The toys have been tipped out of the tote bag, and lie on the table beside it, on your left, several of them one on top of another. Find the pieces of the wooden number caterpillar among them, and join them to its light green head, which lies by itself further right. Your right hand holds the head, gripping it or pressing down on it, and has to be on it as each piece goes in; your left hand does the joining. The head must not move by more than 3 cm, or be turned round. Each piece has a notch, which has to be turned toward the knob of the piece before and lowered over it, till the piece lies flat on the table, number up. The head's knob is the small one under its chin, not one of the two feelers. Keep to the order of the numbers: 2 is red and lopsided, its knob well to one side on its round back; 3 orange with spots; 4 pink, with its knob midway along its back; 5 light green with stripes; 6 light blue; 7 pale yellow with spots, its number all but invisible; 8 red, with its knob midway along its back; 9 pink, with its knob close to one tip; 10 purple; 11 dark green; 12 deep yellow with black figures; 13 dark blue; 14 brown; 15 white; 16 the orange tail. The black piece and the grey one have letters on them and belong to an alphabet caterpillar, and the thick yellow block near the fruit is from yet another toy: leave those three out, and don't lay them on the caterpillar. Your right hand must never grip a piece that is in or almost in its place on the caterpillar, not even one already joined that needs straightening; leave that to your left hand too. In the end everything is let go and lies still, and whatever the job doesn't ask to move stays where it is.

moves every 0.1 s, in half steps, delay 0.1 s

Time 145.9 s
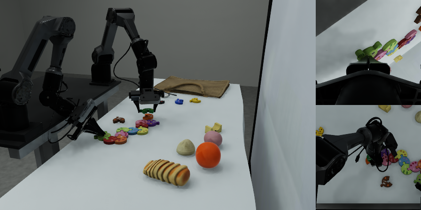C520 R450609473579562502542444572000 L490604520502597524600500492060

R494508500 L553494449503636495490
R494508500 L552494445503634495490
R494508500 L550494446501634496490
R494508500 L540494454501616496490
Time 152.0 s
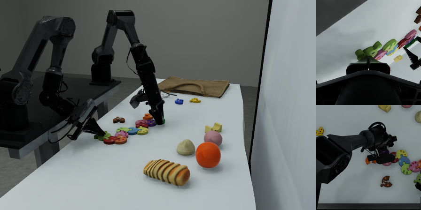C520 R450609473579561502542444572000 L502609507526597498493500400060

R494508500 L500506500
R494508500
R494508500
R494508500
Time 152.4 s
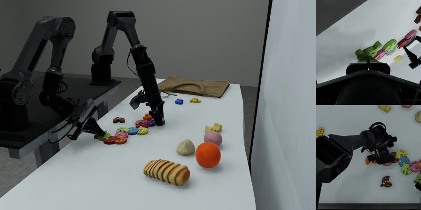C520 R450609473579561502542444572000 L502610507525597498493500400060

R494508500
R494508500
R494508500
R494508500
R494508500
R494508500
R494508500
R494508500
R494508500
R494508500 L500502500
R494508500 L500506500
R494508500 L500508500
R494508500 L500506500
R494508500 L500504500500502500514
R494508500 L500502500500502500508
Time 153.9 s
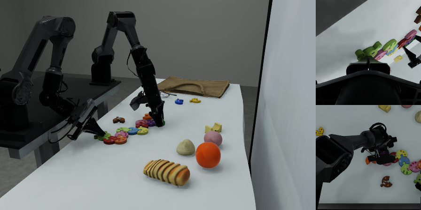C520 R450609473579561502542444572000 L502611507525597498493500400061

R494508500 L500500500500502500505
R494508500
R494508500
R494508500
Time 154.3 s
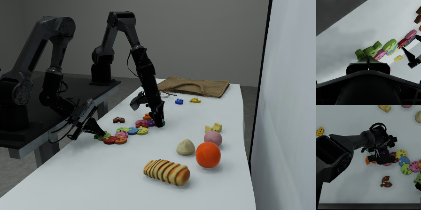C520 R450609473579561502542444572000 L502611506526597498492500400067

R494508500
R494508500 L500484500
R494508500 L498468501
R494508500 L503458510501488502500
R494508500 L507450517501476502500
R494508500 L518464539500444506500
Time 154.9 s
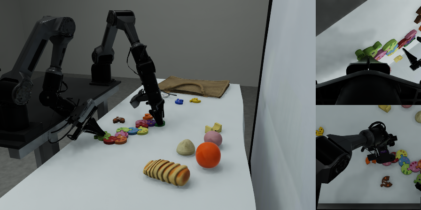C520 R450609473579561502542444572000 L503606507526597499498500400067

R494508500 L529478554498418509500
R494508500 L543488576497392511500
R494508500 L549492591495378514500
R494508500 L554498602495370514500
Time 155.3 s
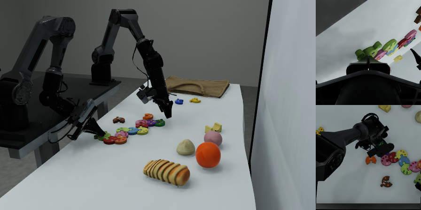C520 R450609473579561502542444572000 L512604519519598510553498415067

R494508500 L553502606493366514500
R494508500 L552502604490366511500
R494508500 L551500600490368509500
R494508500 L553500598489368507500
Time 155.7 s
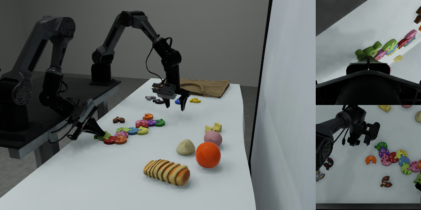C520 R450609473579561502542444572000 L523604536506599514596498473067

R494508500 L553498598489368507500
R494508500 L553498598486368504500
R494508500 L552498596486368502500
R494508500 L554498595487368499500
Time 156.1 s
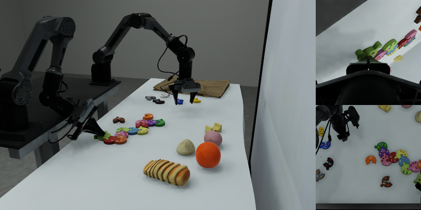C520 R450609473579561502542444572000 L534604554498600508589498546067

R494508500 L556498593489370499500
R494508500 L552496588489370499500
R494508500 L549496582491372496500
R494508500 L540496566493386496500
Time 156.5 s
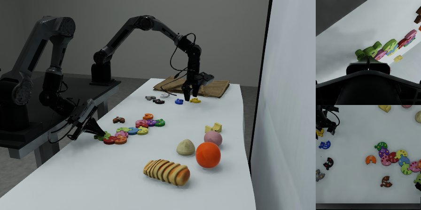C520 R450609473579561502542444572000 L542604569498600503544498590067

R494508500 L533496553493402496500
R494508500 L521496534495430497500
R494508500 L511496520496452499500
R494508500 L508504508498474501500
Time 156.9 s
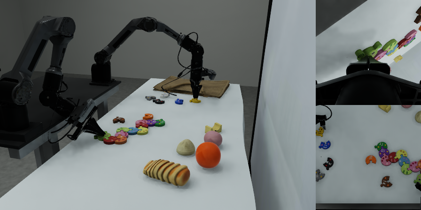C520 R450609473579561502542444572000 L547604577500600501500499600067

R494508500 L509514502498486501500
R494508500 L506516498498494501500
R494508500 L504514499
R494508500 L501504498
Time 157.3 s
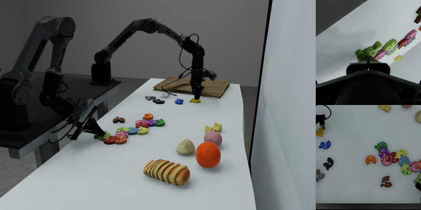C520 R450609473579561502542444572000 L547607578499600501496499600067

R494508500 L503498497
R494508500 L505496497
R494508500 L505496497
R494508500 L505496495
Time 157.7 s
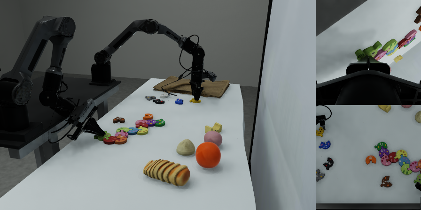C520 R450609473579561502542444572000 L548607578499600501496499600067

R494508500 L501498496
R494508500
R494508500
R494508500
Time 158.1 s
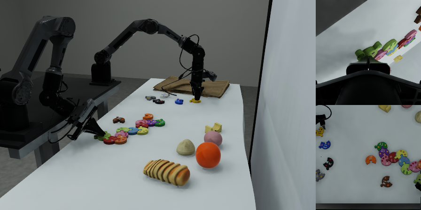C520 R450609473579561502542444572000 L548607577500600501495499600067

R494508500
R494508500
R494508500
R494508500
R494508500 L502508501
R494508500 L502516501
R494508500 L502522499
R494508500 L500526500
R494508500 L500522500
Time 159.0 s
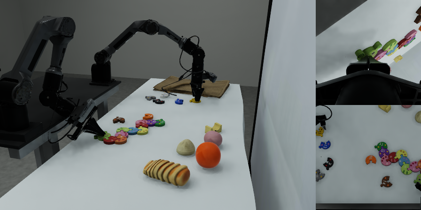C520 R450609473579561502542444572000 L548609577500600500495500600067

R494508500 L500518500
R494508500 L498512501500500500460
R494508500 L498508501501500502460
R494508500 L496506501501500502460
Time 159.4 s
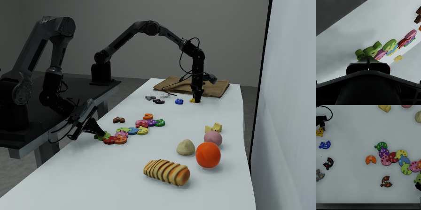C520 R450609473579561502542444572000 L549611577501600500495500600049

R494508500 L496506501501500502460
R494508500 L496506501501500502460
R494508500 L496506501501500502460
R494508500 L494488502
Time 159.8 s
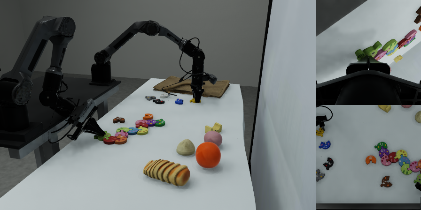C520 R450609473579561502542444572000 L549610577501600500495500600049

R494508500 L494470502
R494508500 L487458489501512502490
R494508500 L480448478501524502490
R494508500 L465458453500556500490
R494508500 L450472426502584499490
R494508500 L426486393502612499490
